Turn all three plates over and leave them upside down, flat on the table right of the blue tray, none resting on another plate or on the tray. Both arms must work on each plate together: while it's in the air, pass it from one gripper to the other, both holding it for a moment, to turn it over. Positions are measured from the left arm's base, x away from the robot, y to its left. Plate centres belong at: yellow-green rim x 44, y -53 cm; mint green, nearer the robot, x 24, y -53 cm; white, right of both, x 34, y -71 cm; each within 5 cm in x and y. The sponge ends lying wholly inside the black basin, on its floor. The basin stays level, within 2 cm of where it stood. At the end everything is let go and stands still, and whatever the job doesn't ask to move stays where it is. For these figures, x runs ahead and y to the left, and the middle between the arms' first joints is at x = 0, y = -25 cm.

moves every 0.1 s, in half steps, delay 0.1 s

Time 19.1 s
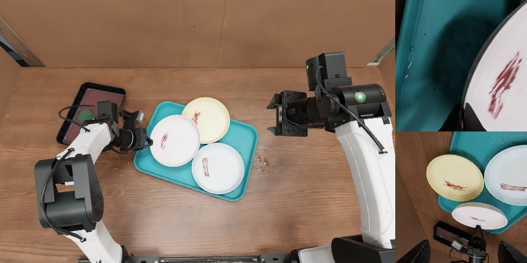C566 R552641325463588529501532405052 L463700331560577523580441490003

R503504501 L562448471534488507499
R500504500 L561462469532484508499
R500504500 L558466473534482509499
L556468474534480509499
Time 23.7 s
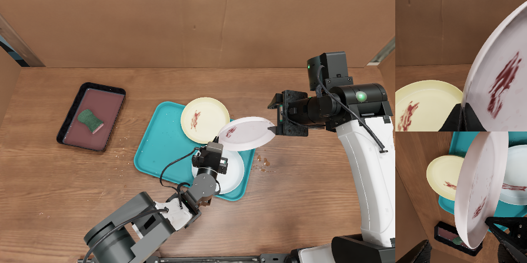C566 R552641325463588529500531405052 L517671323530505595595494470002

hold
R493522509497504499500
R487544521496508500500
R481560526493508499500
R478560520493506499500
R477550517495504498500
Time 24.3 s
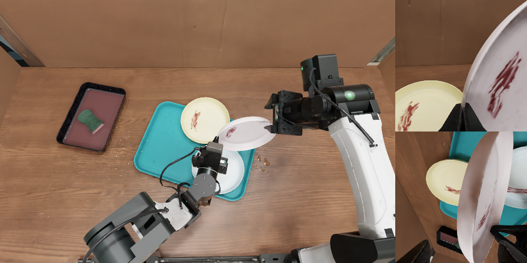C566 R551647328463589528497529404052 L517671323530504595595494470002

R481538512
R484528509
R487524506
R487520506
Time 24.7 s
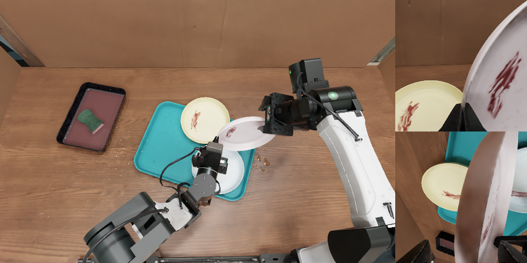C566 R549653330463589527495527404052 L517671323530504595595494470002

R485520506
R485522506
R485522506
R487522506
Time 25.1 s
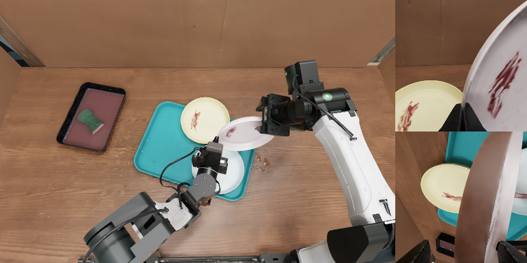C566 R548656331464589527495527404052 L517671323530504595595494470002

R489516505
R490512502
R490508502
R492506501
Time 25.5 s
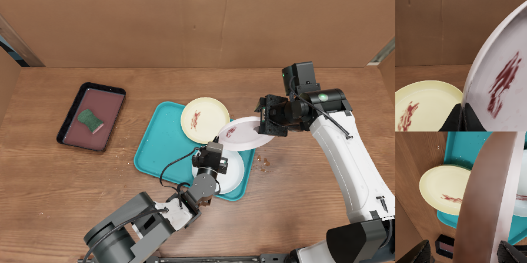C566 R547658331464589527495527404052 L517671323530504595595494470002

R492504501
R492504501
R494504501
R497504499501500497460
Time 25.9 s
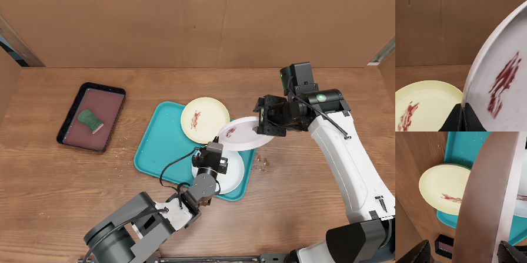C566 R547658332464589527496527404052 L517671323530504595595494470002

R498502501500502500460
R500500500500502500471
R500498500500500500486
R500498500500500500487
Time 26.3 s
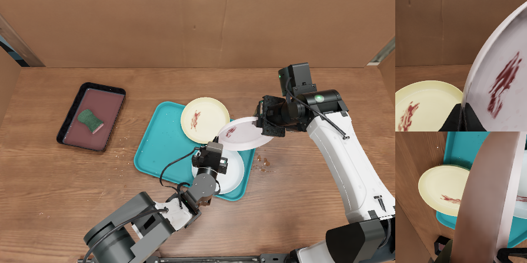C566 R546659332465590527495527404014 L517671324530504595595494470002

R500498500500500500487
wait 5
L502500499500500500527
L502500499500500500527
L502500499500500500516
R498496501
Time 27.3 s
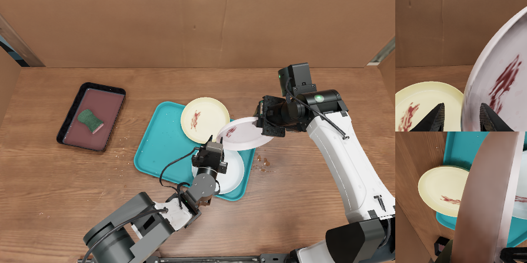C566 R547659332465590527495527404014 L517671324530504595595494470028

R498496501
R498496501
R498496501 L499502492
R498496501 L497502484
R498496501 L490502463
R498496501 L481506445
R516496497508500499490 L461522454481498502500
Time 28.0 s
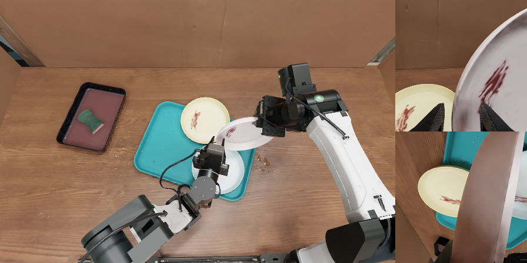C566 R547659332465590527495527404014 L518669322532502595595493468028

R537496495514500498490 L445532474468498501500
R564500488523498497490 L436530497460498493500
R588496477526498495490 L436530514458498488500
R571492478524496494490 L456532515467502488500
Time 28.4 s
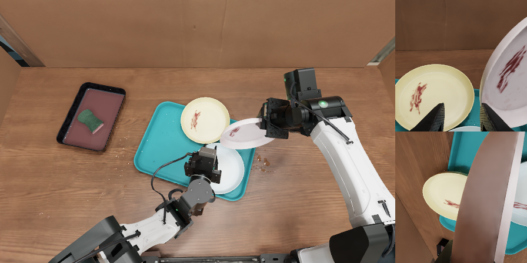C566 R552660332466588533495533406014 L510671317531519593595490471028

R567494478524494494490 L472528516470504487500
R570502476526492495490 L478526520468506487500
R580506474526492495490 L475520524468506487500
R581504471531492495490 L477510527470506485500
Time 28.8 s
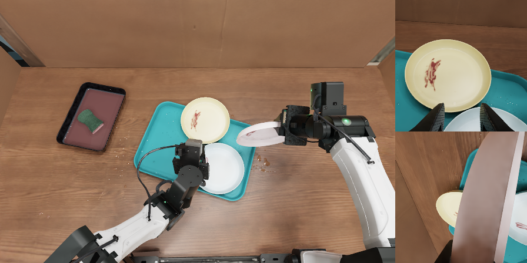C566 R562660330469585543495543410014 L504676319530534589595484474028

R578504473533490495490 L479512527468506487500
R574508470531488495490 L481514528468506487500
R572510471531488495490 L481514528468508487500
R571512472531486495490 L480518528468508487500
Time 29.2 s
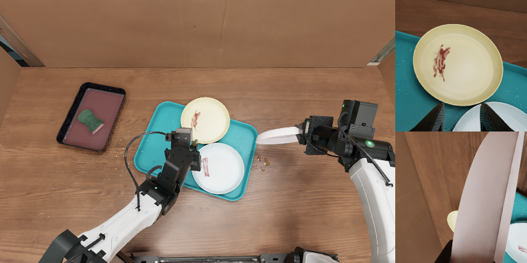C566 R580662327473577557496558419014 L498678324532549581594474479028

R566512472531486495490 L481524526467508488500
R564512472533484495490 L481534526465508489500
R563512470533484495490 L481540526462508492500
R562512471533484495490 L481540526462506492500
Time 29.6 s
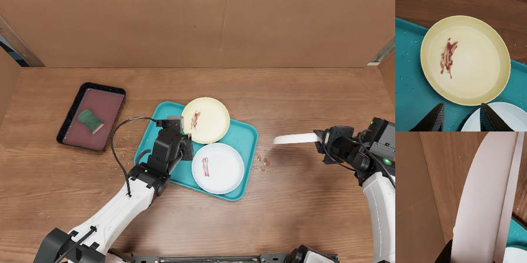C566 R593665325474570566498568427014 L493678328535558573593467482028

R558512473534484494490 L481538528464506492500
R559516475534484494490 L480538528464506492500
R556526474532484497490 L479540527464508492500
R554532474532484497490 L479542527464508492500
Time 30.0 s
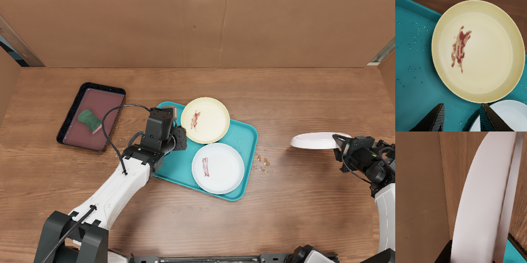C566 R609667322477558578503581441014 L488682334538572559591460490028

R554532473532484497490 L479542527466510491500
R549528472532486497490 L479542527466510493500
R542526475530486498490 L480542524466510493500
R527522477526486500490 L482542523469508494500
